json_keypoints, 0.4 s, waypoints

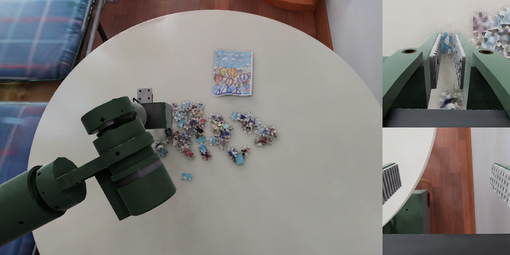R 321 -433 131, 32 1 -95, -2 -100 -2, 85. L 559 98 21, 44 7 -90, 16 -99 0, 13. Camera 279 -48 604, 41 10 -91, 12 -99 -6
{"right": {"points": [283.5, -434.2, 244.7, 322.5, -380.2, 131.9, 320.4, -485.3, 129.8]}, "left": {"points": [506.6, 89.5, 128.5, 561.7, 81.7, 20.9, 556.3, 114.4, 20.9]}}

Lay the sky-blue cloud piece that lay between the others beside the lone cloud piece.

{"left": {"points": [506.6, 91.6, 130.6, 562.3, 78.6, 22.9, 555.2, 121.5, 22.9]}}
